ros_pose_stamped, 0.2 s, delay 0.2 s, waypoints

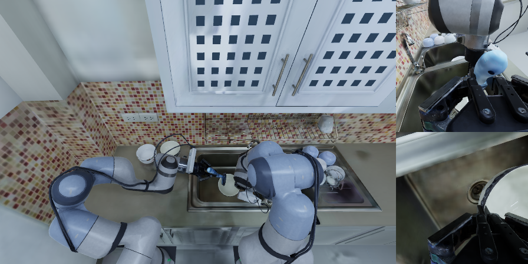R 407 -249 -10, 31 17 -93, 22 94 25, 5. L 397 -66 206, -9 -95 -31, -97 14 -17, 25. Camera -103 11 1077, 69 1 -72, 0 -100 -2
right_pose: {position: {x: 0.4067, y: -0.2486, z: -0.0104}, orientation: {x: 0.131, y: 0.975, z: 0.109, w: 0.144}}
right_gripper: {position: 0.0046}
left_pose: {position: {x: 0.3972, y: -0.0657, z: 0.2057}, orientation: {x: 0.489, y: -0.645, z: 0.435, w: 0.396}}
left_gripper: {position: 0.0250}

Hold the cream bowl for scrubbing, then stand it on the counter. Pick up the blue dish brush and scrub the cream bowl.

right_pose: {position: {x: 0.4101, y: -0.1981, z: 0.0386}, orientation: {x: 0.013, y: 0.980, z: 0.132, w: 0.146}}
right_gripper: {position: 0.0000}
left_pose: {position: {x: 0.3488, y: 0.0086, z: 0.2492}, orientation: {x: 0.500, y: -0.658, z: 0.413, w: 0.383}}
left_gripper: {position: 0.0000}
